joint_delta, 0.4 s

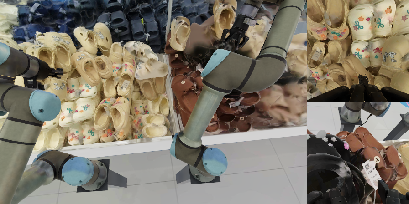R joints 58 -56 40 -39 -88 -23, 539 -468 1278, -46 34 -82, 22 94 27, 56. L joints 73 -128 113 -103 -82 -14, 369 369 1343, 48 1 -87, 1 100 1, 0. Camera -106 -26 1891, 50 -3 -87, -6 -100 -1

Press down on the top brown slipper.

R472534478525480377500 L500500500500500500501
